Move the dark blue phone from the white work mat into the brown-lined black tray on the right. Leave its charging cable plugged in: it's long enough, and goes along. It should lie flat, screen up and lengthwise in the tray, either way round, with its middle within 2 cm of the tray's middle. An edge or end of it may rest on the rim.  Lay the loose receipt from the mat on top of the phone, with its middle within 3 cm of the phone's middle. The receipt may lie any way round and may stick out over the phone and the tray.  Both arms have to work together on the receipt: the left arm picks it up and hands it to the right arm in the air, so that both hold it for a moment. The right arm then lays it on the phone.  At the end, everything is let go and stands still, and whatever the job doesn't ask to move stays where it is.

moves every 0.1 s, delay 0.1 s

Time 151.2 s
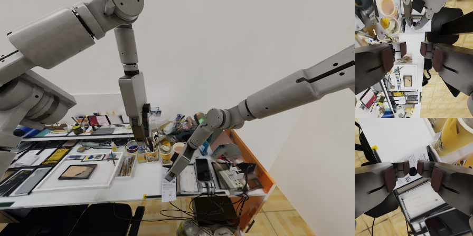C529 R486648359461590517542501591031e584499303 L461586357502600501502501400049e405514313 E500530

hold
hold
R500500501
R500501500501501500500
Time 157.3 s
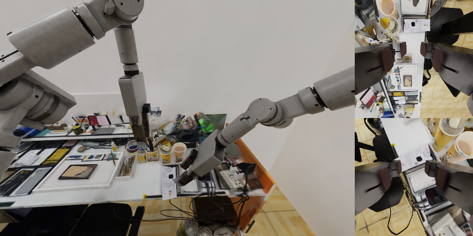C529 R503629346452586518537501593077e613488291 L461586357502600501502501400049e405514313 E500530

hold
hold
hold
hold
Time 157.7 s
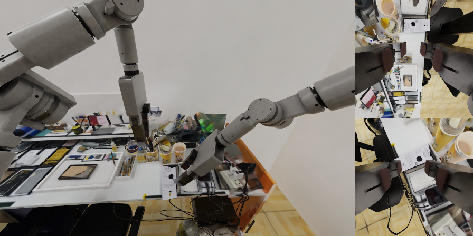C529 R503629346452586518537501593077e614488291 L461586357502600501502501400049e405514313 E500530

hold
hold
hold
hold
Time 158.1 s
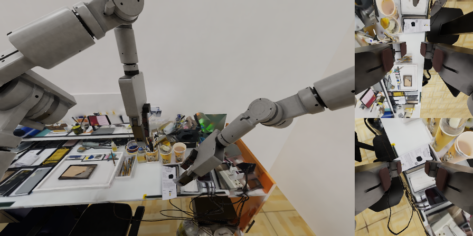C529 R503629346452586518537501593077e614488291 L461586357502600501502501400049e405514313 E500530

hold
hold
hold
hold
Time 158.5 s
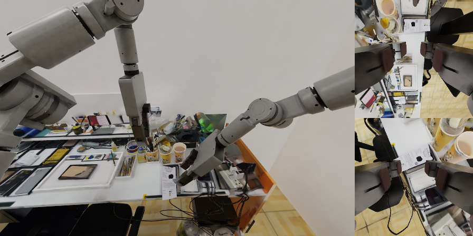C529 R503629346452586518537501593077e614488291 L461586357502600501502501400049e405514313 E500530

done
